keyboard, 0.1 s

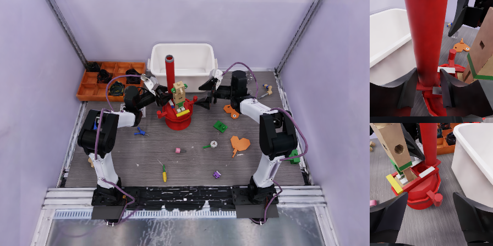R 69 783 597, -96 14 24, 24 1 97, 86. L -68 790 621, 84 -5 53, 53 0 -85, 40. Camera 968, 0 87 49, 100 0 0

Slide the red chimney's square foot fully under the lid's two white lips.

L> d1 s2 x1
